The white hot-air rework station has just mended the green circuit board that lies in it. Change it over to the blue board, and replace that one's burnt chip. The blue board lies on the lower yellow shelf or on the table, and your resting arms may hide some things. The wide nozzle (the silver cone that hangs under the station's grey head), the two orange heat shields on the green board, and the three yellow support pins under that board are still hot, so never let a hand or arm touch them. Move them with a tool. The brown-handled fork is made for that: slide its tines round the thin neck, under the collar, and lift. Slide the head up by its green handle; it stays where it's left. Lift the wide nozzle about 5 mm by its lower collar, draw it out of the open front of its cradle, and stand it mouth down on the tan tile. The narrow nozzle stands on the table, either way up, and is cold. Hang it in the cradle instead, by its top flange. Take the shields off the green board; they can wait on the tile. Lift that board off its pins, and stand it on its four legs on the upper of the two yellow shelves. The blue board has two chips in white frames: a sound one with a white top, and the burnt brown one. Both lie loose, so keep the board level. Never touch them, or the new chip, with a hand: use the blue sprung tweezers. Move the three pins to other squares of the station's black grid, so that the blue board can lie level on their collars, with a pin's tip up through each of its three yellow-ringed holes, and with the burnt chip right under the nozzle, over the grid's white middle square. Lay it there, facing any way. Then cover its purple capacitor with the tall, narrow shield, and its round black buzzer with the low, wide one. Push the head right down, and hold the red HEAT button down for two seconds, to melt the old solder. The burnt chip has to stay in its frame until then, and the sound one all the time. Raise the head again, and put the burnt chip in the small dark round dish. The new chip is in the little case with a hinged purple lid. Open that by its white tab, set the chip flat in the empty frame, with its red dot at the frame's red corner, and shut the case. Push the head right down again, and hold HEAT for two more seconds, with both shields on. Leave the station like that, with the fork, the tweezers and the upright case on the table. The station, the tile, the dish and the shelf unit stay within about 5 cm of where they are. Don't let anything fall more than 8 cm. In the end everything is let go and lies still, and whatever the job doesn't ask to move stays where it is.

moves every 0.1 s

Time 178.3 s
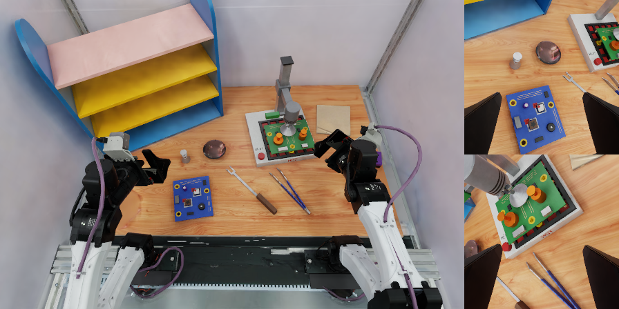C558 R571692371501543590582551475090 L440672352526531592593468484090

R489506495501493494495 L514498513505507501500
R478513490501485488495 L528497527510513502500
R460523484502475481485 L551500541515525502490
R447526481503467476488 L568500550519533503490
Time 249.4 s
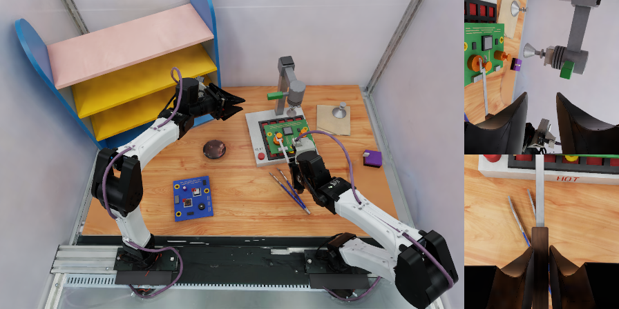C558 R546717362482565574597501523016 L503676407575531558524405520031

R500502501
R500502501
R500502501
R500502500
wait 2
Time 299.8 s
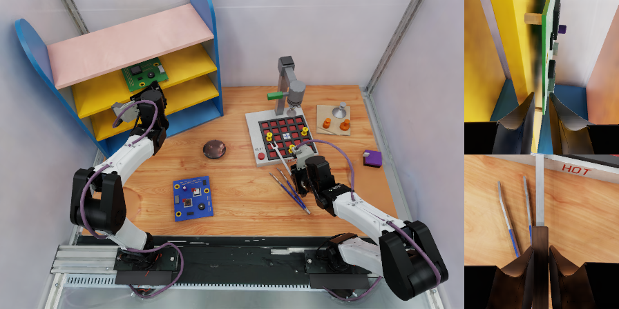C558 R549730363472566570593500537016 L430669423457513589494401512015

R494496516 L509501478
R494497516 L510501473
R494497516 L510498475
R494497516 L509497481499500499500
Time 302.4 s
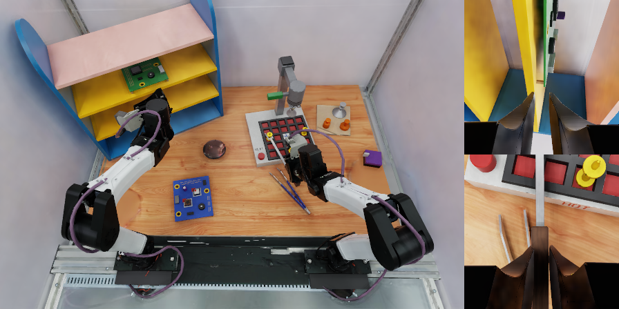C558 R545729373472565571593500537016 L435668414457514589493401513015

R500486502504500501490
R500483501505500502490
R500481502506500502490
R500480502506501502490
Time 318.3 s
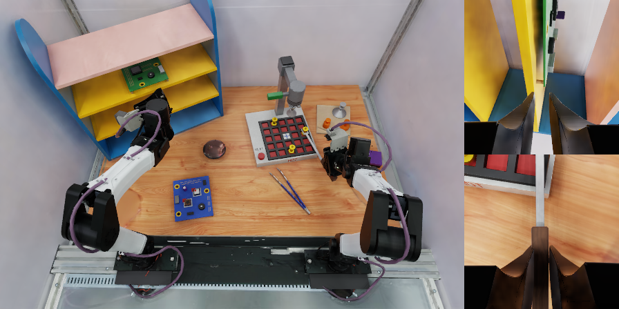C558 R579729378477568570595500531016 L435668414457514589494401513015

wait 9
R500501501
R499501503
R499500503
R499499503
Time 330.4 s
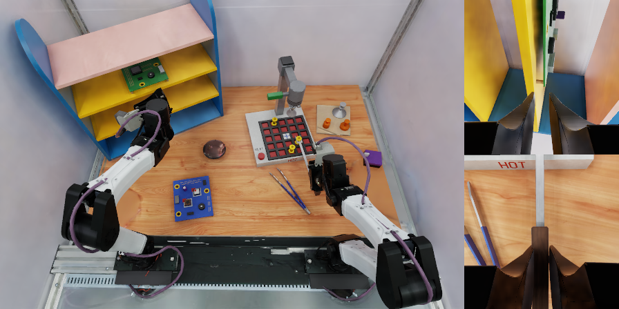C558 R564728365488566574599500516016 L435668414457514589494401513015

R501504499
R501502499
R501502499
R501502499
R501502499
R501502499
R501502500
R501502500
R501502499
hold
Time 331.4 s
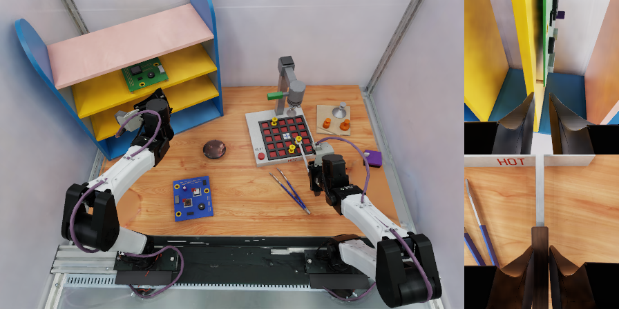C558 R564729365488567573599500516016 L435668414457514589494401513015

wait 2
R501501498
R501501496
R501501496
R501501496
R501501496
R501502496
R501502496
R501502495
R501502496
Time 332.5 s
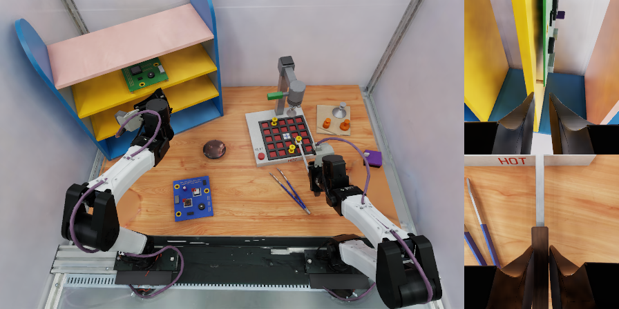C558 R564729364488567574599501516016 L435668414457514589494401513015

R501501497
R500502498
R500502499
hold
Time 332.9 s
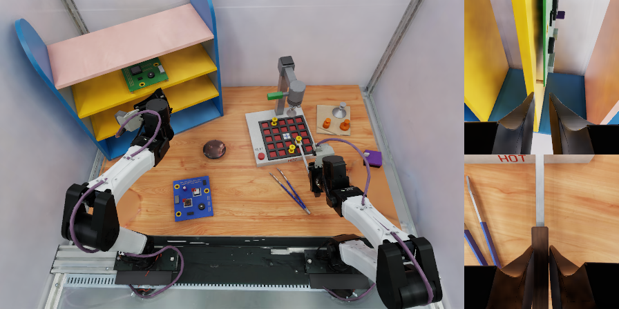C558 R564729364488567573599501516016 L435668414457514589494401513015

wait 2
R501501498
R501501495
R501501496
R501499497
R501498500
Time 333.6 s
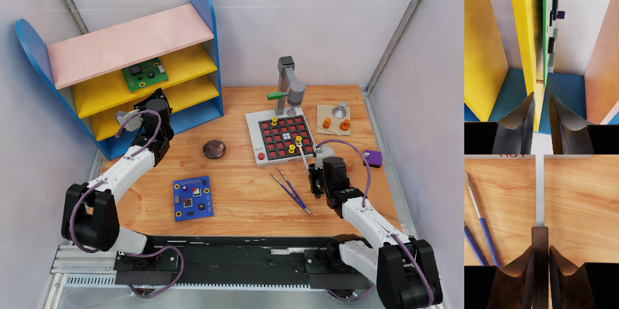C558 R565730362488567573599500516016 L435668414457514589494401513015

hold
hold
R500498501
R500498501
R500498501
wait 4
R501502492498500500490
R503504484497500499490
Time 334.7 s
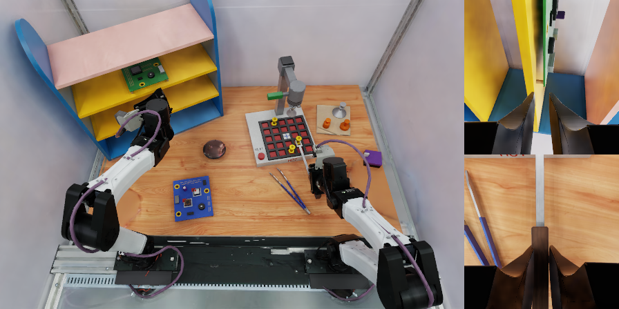C558 R565729362488567573599500516016 L435668414457514589494401513015

R504503475496500499490
R504504469495499499490
R503494471497496499490
R503484474499493500490
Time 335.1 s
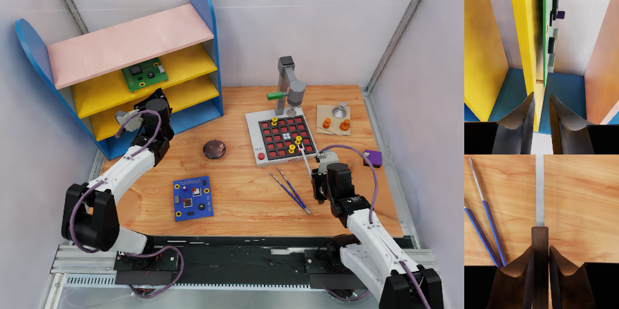C558 R566726355487566574598500518016 L435668414457514589494401513015

R505483481501487499490
R509483489502483499490
R513490496500480499490
R514494500498478499490
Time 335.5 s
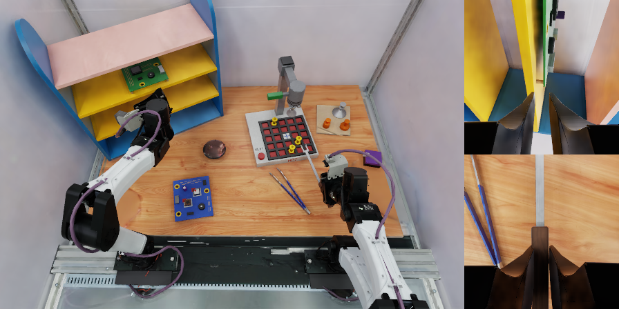C558 R572723352482565574597498525016 L435668414457514589494401513015

R513496498499476499490
R512495497501475499490
R512493493503475500490
R513492491504474500490
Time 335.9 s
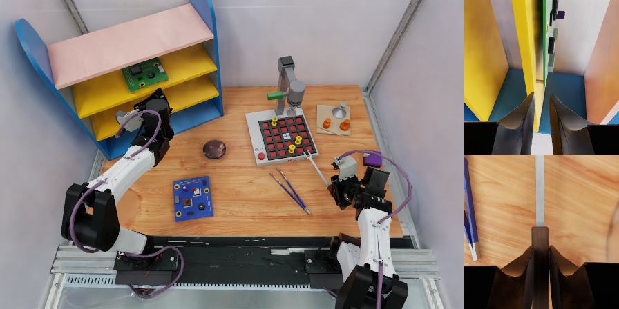C558 R580725349474569567593498538016 L435668414457514589494401513015

R513493488505475500490
R513494485505476500490
R513498489503481502490
R514499494502485503490
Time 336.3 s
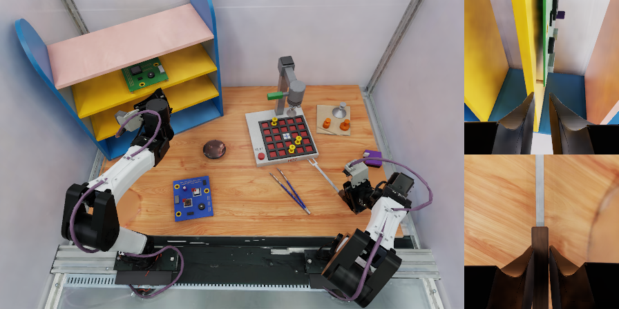C558 R589727345466570563587498550016 L435668414457514589494401513015

R498499509503491503490
R484499521504495503490
R474498521504496504490
R473502513501496506490
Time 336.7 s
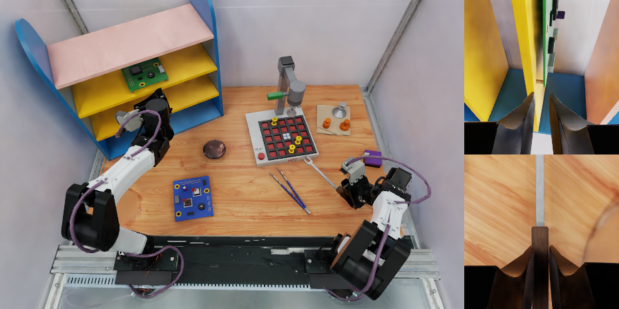C558 R587727349461568562581495558016 L435668414457514589494401513015

R484504504498500507490
R491504500497501506490
R493504499497502505490
R493504498497501505490
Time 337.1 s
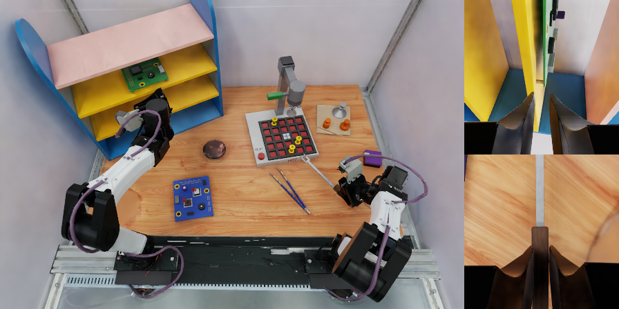C558 R585727350460567562582495558016 L435668414457514589494401513015

R493505497497501505490
R493505497497501505490
R493505497497500504490
R494503498498500503490
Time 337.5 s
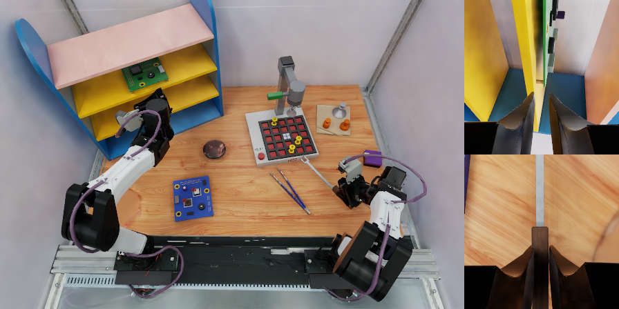C558 R584728349459568561582499557016 L435668414457514589494401513015

R496501499
hold
hold
hold
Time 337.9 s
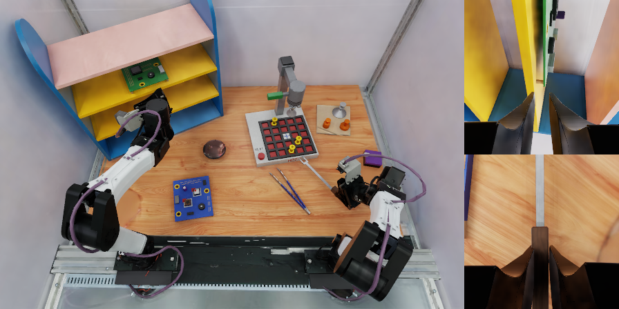C558 R584728349458568560582500557016 L435668414457514589494401513015

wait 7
R499499505501501500490
R497500510
R495501510
R495502508500500500490
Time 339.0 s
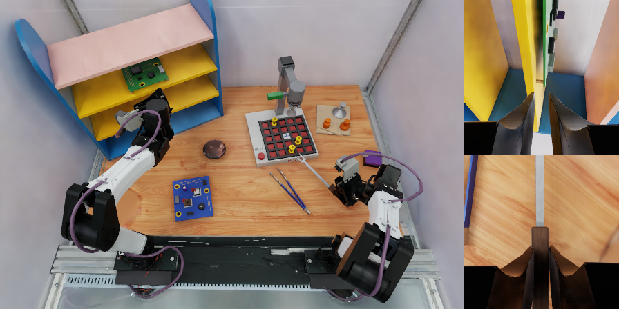C558 R582728351457567561581500558016 L435668414457514589494401513015

R499502505
R502502503
R504503501498503498490
R504503500498503498490
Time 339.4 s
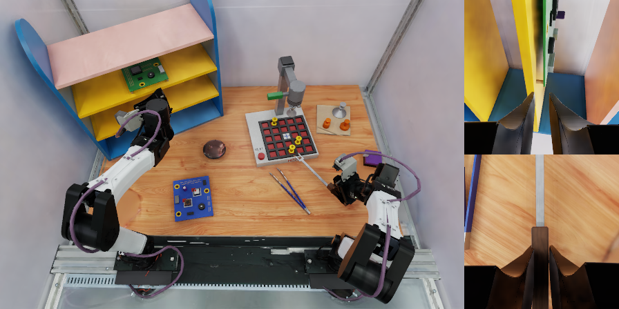C558 R580728352456566561581500559016 L435668414457514589494401513015

R505503500498502498490
R505503500498502498490
R505502500
R504502500
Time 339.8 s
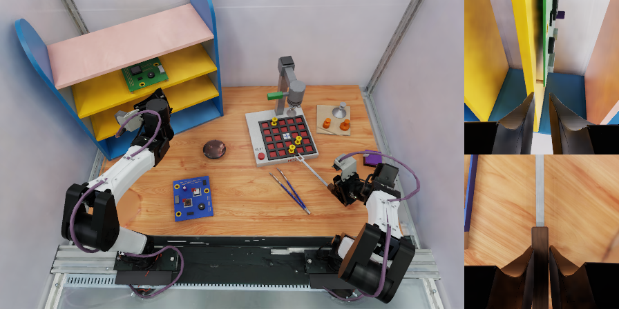C558 R581728352457567560582500558016 L435668414457514589494401513015

R503501500
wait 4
R500498501
R500498501
hold
hold
hold
R498500504
R496501507
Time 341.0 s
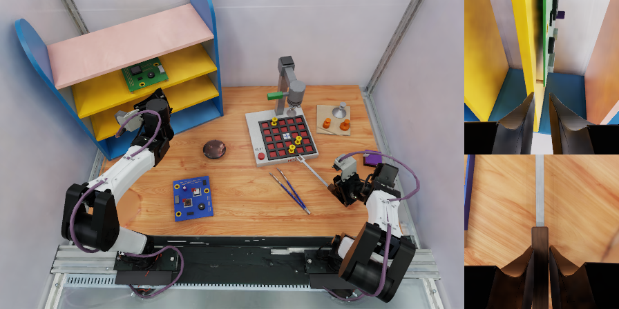C558 R581729352458568560582500557016 L435668414457514589494401513015

R497501507
R497501505
R499501502
hold
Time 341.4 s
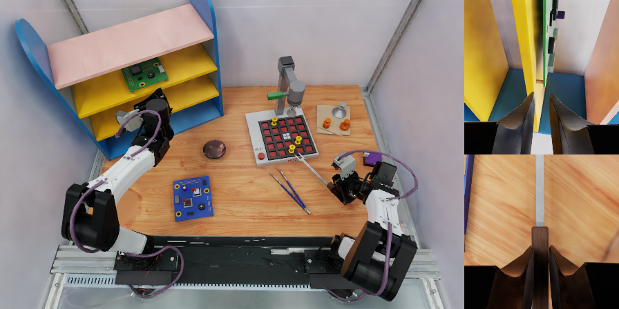C558 R581729353458568560582500557016 L435668414457514589494401513015

hold
hold
hold
hold
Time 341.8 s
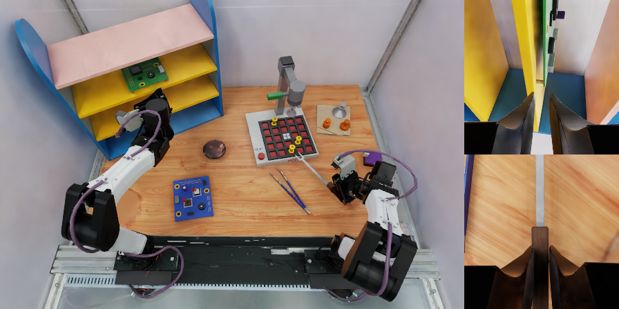C558 R581729354458568561582499557016 L435668414457514589494401513015

hold
hold
hold
R498500504499501500490 L507498493492506509500
R497500509499503500490 L513496485483513518500
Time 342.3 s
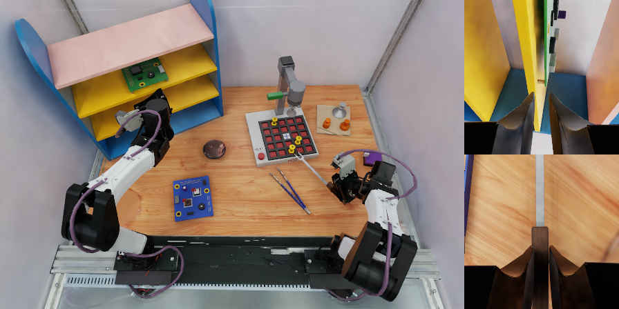C558 R580729354458568560582500557016 L435669413458516589497401516015

R498495511501501500490 L520485470476520528500
R502491512503500499490 L526470458473526533500
R502491514503502499490 L531462452480532536506
R500492518503503499490 L532468452484536538506
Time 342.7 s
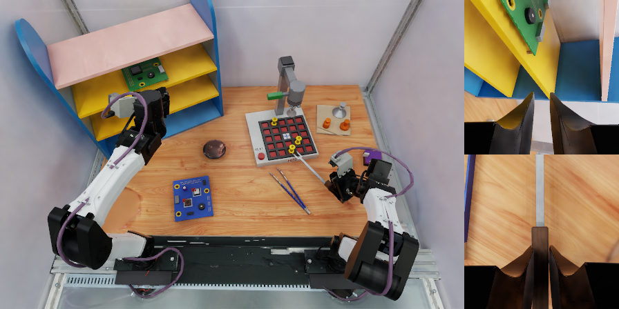C558 R579729356458568560582500557016 L442656404473521594527408528019

R497493520502503499490 L528496457492539539507
R496494520502502500490 L526515463499542539500
R495495519 L523530465509544535500
R495494519 L520536467516546532500
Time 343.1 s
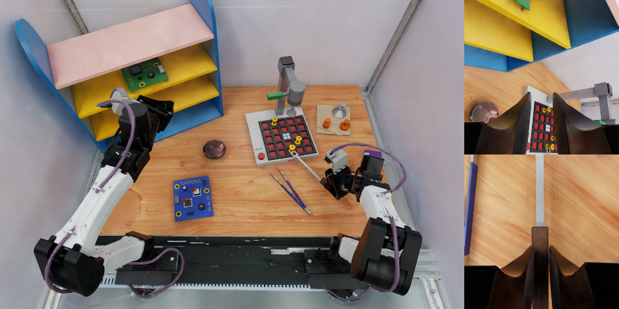C558 R576730359458568559582501557016 L447661391503521598563424515023

R495494517502501499490 L517534469521546528500
R496495514501500499490 L519527470524546525500
R498495511 L520524469526546524500
R500495508 L519525467526546524500
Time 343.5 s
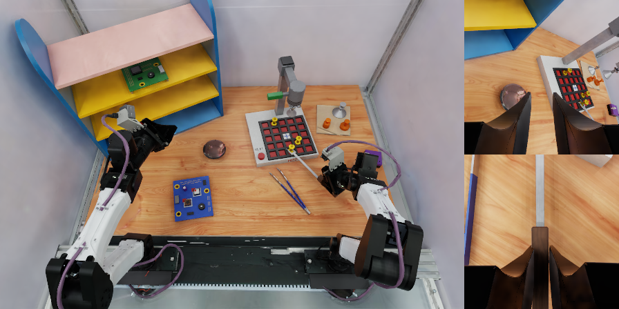C558 R574730361458568560582501557016 L448676383536514592576439480023

R501495506 L516534468525547524500
R501495505 L514543468523547524500
R502495505 L512550467521547523500
R502495505 L511554465520547522500
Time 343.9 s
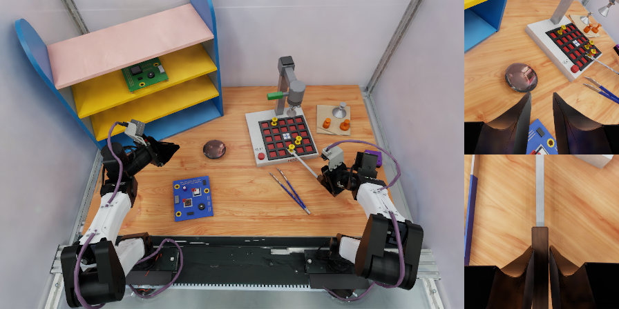C558 R574730362458568560582501557016 L449691376566512574571458443023

R502495504 L508544468519542519505
R501495503 L505533473519538516505
R501496502 L505523476517531512500
R500498501 L504522479512526509500
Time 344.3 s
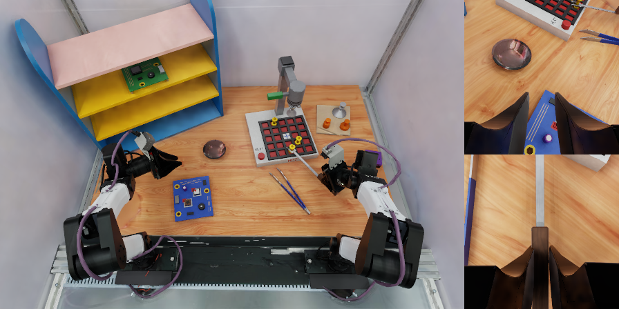C558 R574729363458568560582500557016 L449703370584516551554477419028

L503518480510521507500
L503516481507518505500
L503514481506516504500
L503513481505515503500
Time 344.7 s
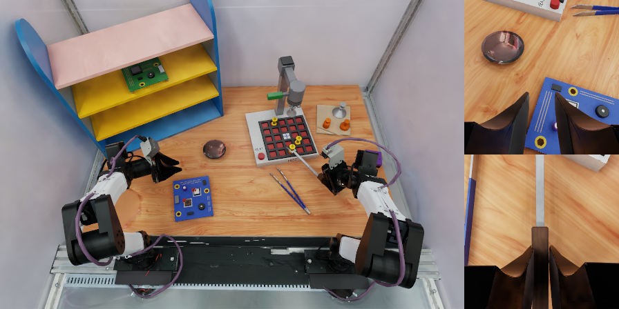C558 R574729363458569560582500557016 L449709368590521539542489410028

L503511481505515502500
L503509482504514501500
L504503487501509498500
L505497493498504495500
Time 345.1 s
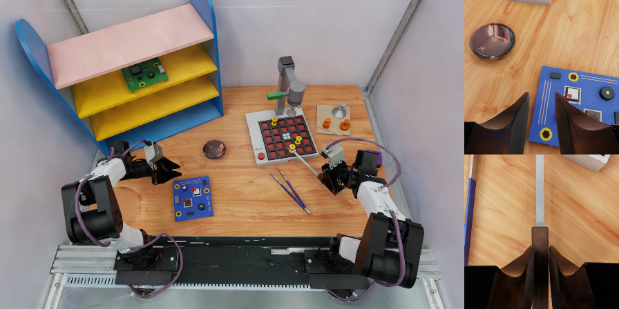C558 R574729363458569560582500557016 L449713366592525530532495405028

L506500488501507498500
L507506483504513501500
L507515482505517503500
L505522483505518505500
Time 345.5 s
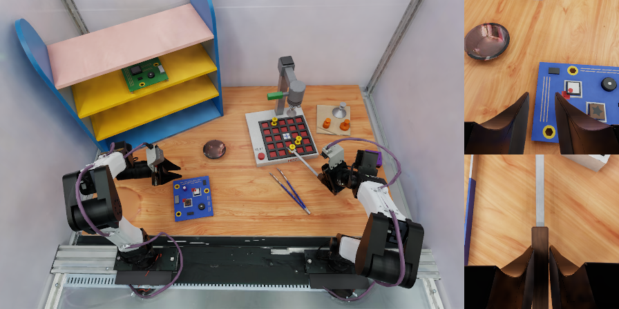C558 R574729363458569560582500557016 L449717365594527522523501403028

L506530480501514503500
L506534479497510502500
L506525481496505499500
L506516482495502498500
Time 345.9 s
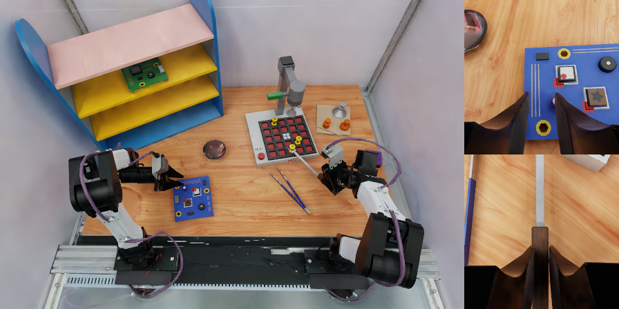C558 R574729363458569560582500557016 L450726362594531513513503401028

L506506486496501498500
L505501490497501498500
L505499491496500497500
L504499491496500497500
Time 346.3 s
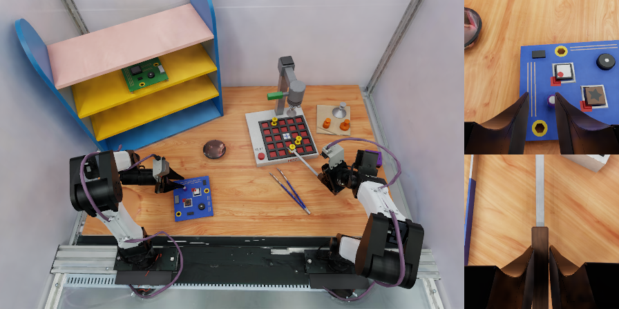C558 R574729363458568560582500557016 L450728361594531513512504401028

L504499491496500497500
L504499491495500497500
L504499491495500497500
L504498492495500497500
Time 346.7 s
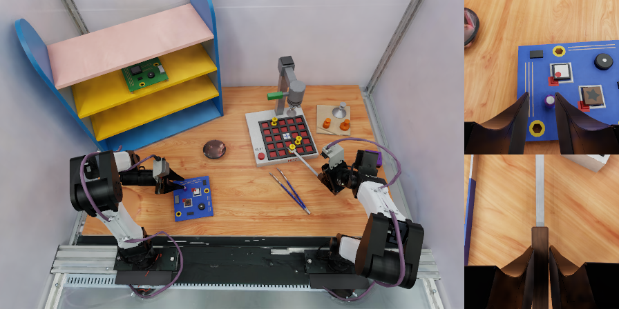C558 R574729363458568560582500557016 L450728360594531513512503401028

L503498494496500497500
L503498496497500498500
L502498499
L501498501
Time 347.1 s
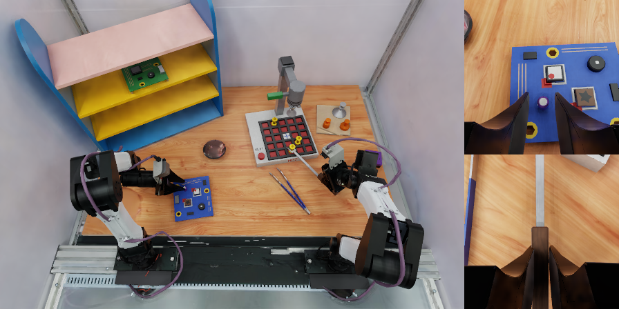C558 R574729363458568560582500557016 L451728359595530511512500401028

L501498501
L500498502
L500499502
L500499502
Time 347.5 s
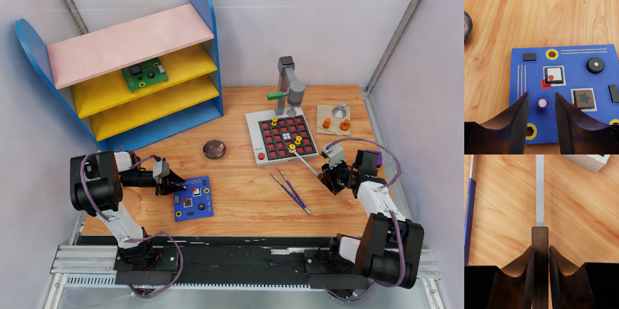C558 R574729363458568560582500557016 L451727358595530511512499401028

hold
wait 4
L500504502502500500500
L500507502504500501500
L501509501503501501500
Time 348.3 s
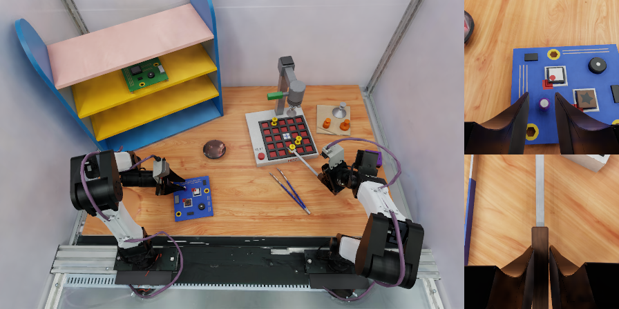C558 R574729363458568560582500557016 L451728359595529512512500401028

L501509498
L501507498
L501505498
L500503499
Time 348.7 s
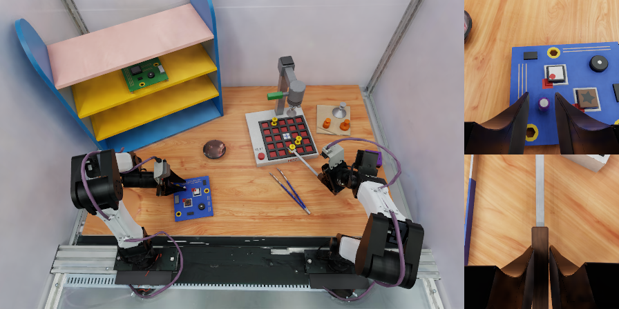C558 R574729363458568560582500557016 L451729359595529511512501401028

L500503499
L500503499
L500503499
L500503499
L500502498
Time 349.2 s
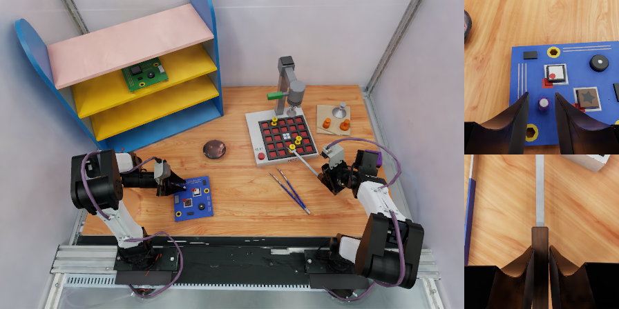C558 R574729363458568560582500557016 L451729359595529511512501401028

hold
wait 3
R500496501502500500490 L500504501
R501493501503500499490 L499507502502500500500
R501489502505500499490 L499510502
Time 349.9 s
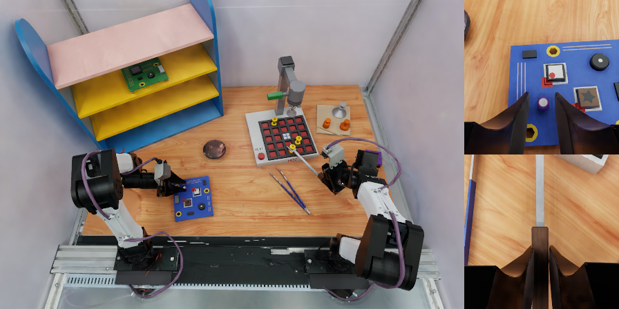C558 R574729363459568561582499557016 L451730359595529511511501401028

R501487503506500498490 L499512502
R501488502506500499490 L500510501501500500500
R501489502505500499490 L500507501500500500500
R502486503506501499490 L500504501
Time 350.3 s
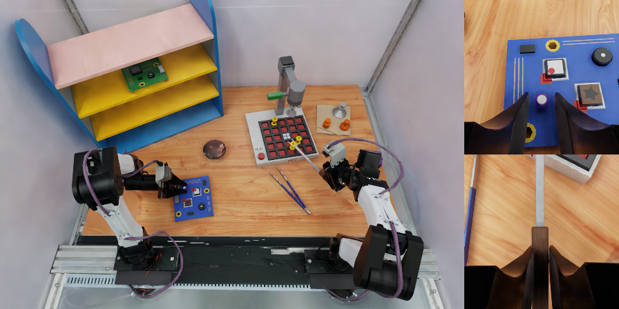C558 R574724364460564565582494557016 L451734358595529511511501401028

R502484503507502498490 L500502501
R500493498504501499490
R498504493500500500490
R495506494499505502490
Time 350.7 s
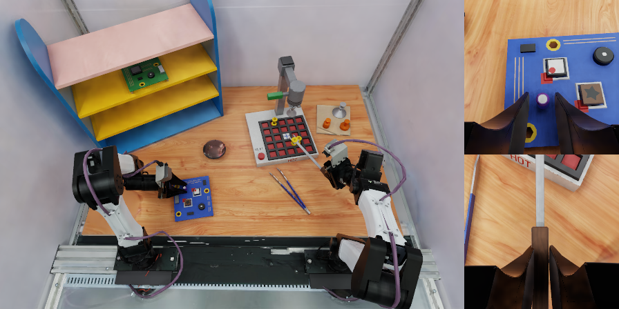C558 R574721364461561569582489556016 L451734359595529511511502401028

R494504497499510503490
R485498501501515505490
R480494505502519507490
R473498505501520509490
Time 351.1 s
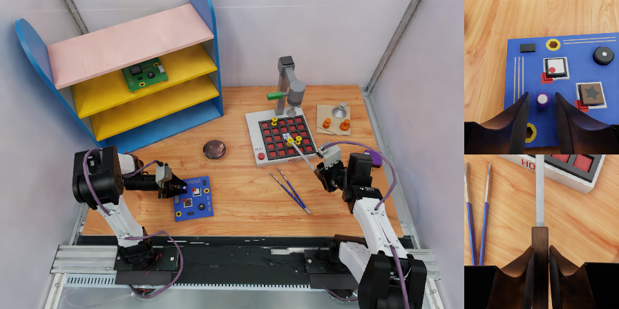C558 R567720363464559572586491550016 L451734358595529511511502401028

R471501505499522510490
R469506505497521509490
R467509505496519508490
R469503510498514506490
